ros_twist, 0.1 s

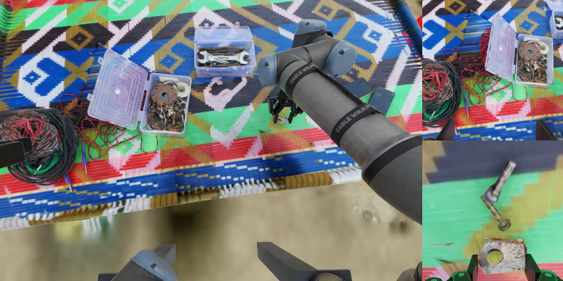R 574 -224 23, -53 3 -85, 0 -100 -4, 53. L 372 373 423, 48 2 -88, 0 -100 -2, 88. Camera 277 49 743, 29 -1 -96, -1 -100 1

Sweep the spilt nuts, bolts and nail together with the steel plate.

right_twist: {linear: {x: 0.025, y: -0.002, z: 0.001}, angular: {x: 0.00, y: 0.00, z: 0.00}}
right_gripper: {position: 0.035}
left_twist: {linear: {x: 0.000, y: 0.000, z: 0.000}, angular: {x: 0.00, y: 0.00, z: 0.00}}
left_gripper: {position: 0.088}
